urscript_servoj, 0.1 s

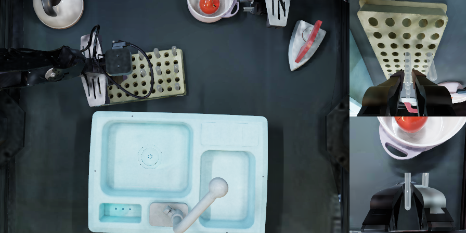R joints -58 18 24 28 39 -79, 313 -194 18, 1 34 -94, 100 1 2, 9. L joints 26 -3 47 -28 18 42, 134 125 71, 8 -52 -85, 99 14 1, 8. Camera 3 1 875, 4 0 -100, 1 -100 0
servoj([-1.0180, 0.3141, 0.4245, 0.4920, 0.6722, -1.3784]) # right
rq_move(219) # right
servoj([0.4609, -0.0534, 0.8130, -0.4910, 0.3097, 0.7327]) # left
rq_move(220) # left

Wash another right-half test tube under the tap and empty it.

servoj([-1.0161, 0.3166, 0.4272, 0.4862, 0.6737, -1.3706]) # right
rq_move(255) # right
servoj([0.4590, -0.0499, 0.8164, -0.4917, 0.3070, 0.7284]) # left
rq_move(255) # left
